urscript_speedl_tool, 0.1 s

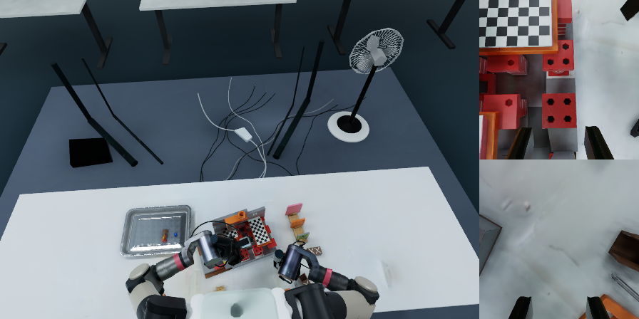R 187 1344 328, 3 99 12, 77 5 -63, 46. L -24 1295 391, 47 86 17, 33 1 -94, 45. Camera 1426, -1 82 57, 100 2 0

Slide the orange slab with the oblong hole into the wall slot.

speedl(in_tool([-0.174, 0.006, -0.006, -0.05, -0.03, 0.62]), a=5) # right
rq_move(10) # right
speedl(in_tool([0.000, 0.000, 0.000, 0.00, 0.00, 0.00]), a=5) # left
rq_move(10) # left
